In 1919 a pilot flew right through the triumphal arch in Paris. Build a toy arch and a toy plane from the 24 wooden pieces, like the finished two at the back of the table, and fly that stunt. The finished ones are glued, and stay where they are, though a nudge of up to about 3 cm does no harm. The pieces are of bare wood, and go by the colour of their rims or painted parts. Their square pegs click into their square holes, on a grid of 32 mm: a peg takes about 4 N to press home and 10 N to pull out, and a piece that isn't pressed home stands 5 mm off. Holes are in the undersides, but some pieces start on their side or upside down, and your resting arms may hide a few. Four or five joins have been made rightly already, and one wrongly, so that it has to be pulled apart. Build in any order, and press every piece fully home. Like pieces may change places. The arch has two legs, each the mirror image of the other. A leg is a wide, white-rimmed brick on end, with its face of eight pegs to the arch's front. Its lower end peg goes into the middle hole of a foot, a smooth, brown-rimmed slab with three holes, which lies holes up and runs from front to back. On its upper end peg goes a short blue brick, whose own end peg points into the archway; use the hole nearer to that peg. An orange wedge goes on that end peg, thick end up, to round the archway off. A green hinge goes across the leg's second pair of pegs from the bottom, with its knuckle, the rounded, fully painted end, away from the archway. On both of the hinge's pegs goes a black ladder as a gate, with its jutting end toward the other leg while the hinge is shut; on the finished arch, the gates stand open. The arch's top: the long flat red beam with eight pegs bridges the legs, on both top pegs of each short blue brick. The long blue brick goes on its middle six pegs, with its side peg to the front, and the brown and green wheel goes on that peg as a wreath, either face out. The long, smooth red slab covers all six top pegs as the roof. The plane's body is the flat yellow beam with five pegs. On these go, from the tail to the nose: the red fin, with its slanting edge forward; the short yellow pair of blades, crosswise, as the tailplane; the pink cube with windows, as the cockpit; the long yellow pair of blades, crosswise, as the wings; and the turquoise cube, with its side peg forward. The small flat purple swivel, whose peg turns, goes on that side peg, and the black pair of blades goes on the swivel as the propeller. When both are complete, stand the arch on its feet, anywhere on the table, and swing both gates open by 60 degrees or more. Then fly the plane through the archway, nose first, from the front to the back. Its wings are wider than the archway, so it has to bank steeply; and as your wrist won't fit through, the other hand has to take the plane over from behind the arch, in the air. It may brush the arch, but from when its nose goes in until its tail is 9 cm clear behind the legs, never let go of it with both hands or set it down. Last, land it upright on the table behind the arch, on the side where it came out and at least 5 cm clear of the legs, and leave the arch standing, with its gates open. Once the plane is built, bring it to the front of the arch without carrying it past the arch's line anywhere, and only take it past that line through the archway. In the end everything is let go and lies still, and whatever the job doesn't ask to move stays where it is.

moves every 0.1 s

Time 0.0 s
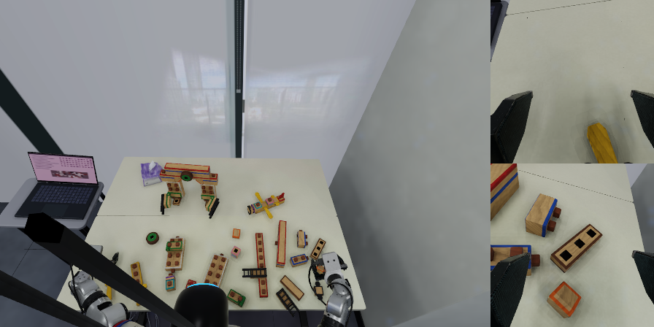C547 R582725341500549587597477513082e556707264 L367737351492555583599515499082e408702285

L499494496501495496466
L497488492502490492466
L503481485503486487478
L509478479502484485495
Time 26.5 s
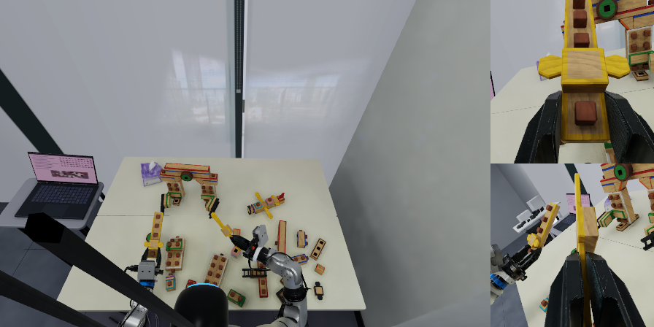C547 R492690345413502549544547576005e544713291 L423708345497494600597524504031e413715254

R477481489505483515496 L526472512514513515490
R479482489506483514496 L527474509513513515490
R479482489506482513496 L528476507513513515490
R481484488506482513496 L529478503513513516490
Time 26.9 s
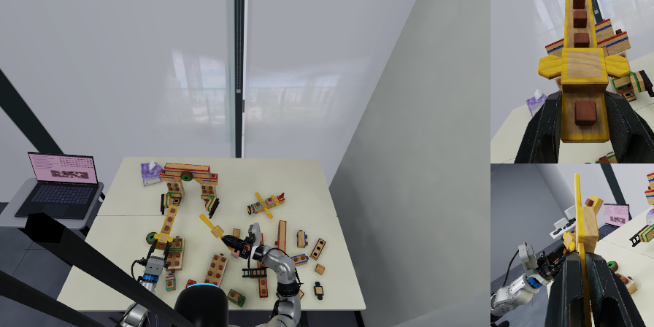C547 R485685342406484531520548586005e539714294 L433700348515482597591540493031e411714260

R481487487506482513496 L529480502513513516490
R482490486507482513496 L529482499512513517490
R482491487507482512496 L530484498512513517490
R482496491508482510496 L529487495511512517490
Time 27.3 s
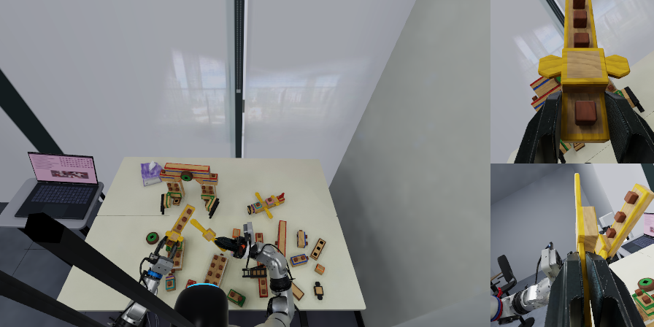C547 R479682338406468510495543590005e535715296 L443695348534474590580558486031e409713264

R483500494507483508496 L526489494510511515490
R486502497506487506496 L520492494507508512490
R492501497503492504496 L516493493506507509490
R496499497502496502496 L513494492505505507490
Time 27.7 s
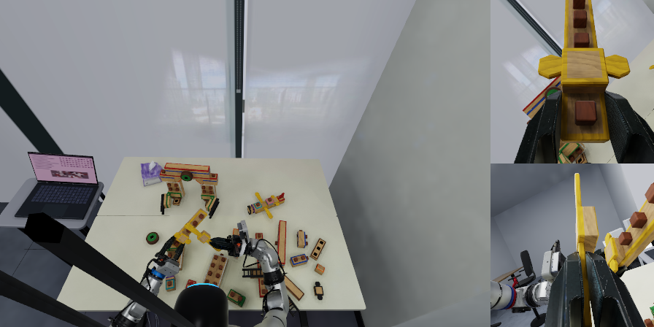C547 R475683338408462497482538591005e532715299 L450693346546474585570570483031e408711265

R497497497501497501496 L512493492505505505490
R497496497 L510495493505504505490
R497496497 L509495494504504504490
R497495497 L509495493504504505490
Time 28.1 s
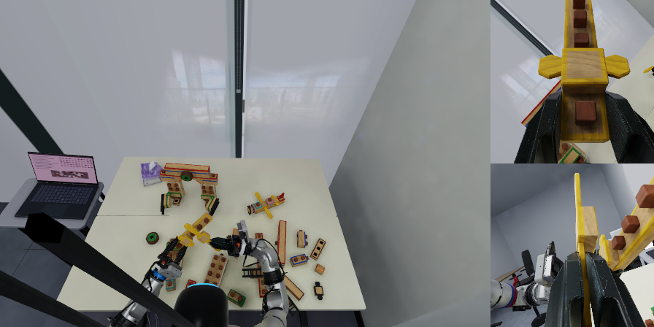C547 R475683337408462497481537591005e531715299 L452693344550474582566573483031e408711265

R498496497 L508495493504504504490
R499498498 L507495495504503504490
L504495497503502502490
L503496498
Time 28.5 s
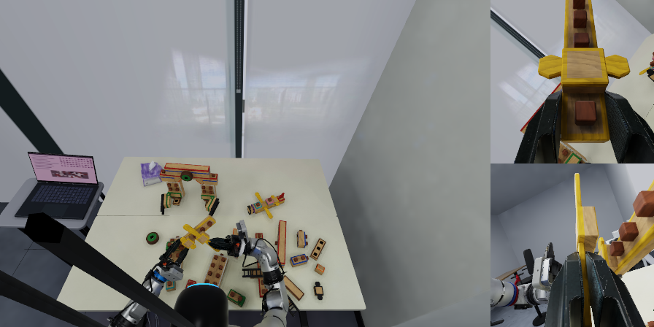C547 R474682337408462495480537591005e531714300 L454693342554474580562576483031e407710265

L501496499
L501496499
L501496500
L500496500
L500497500
